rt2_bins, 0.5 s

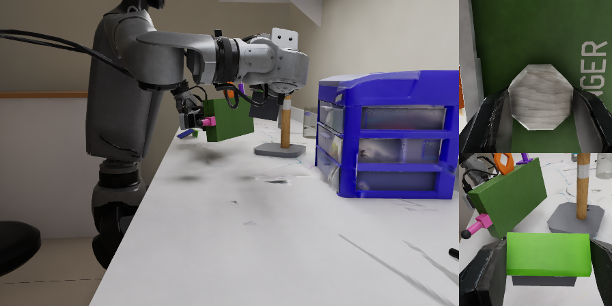R 264 -122 192, 10 98 -17, 98 -13 -16, 54. L 203 174 100, 50 -86 11, 9 -7 -99, 38. Camera 85 -795 208, 14 97 -21, 99 -14 0

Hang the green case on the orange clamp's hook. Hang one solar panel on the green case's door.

0 129 136 136 147 145 127 215 155 146 133 136 140 141 255
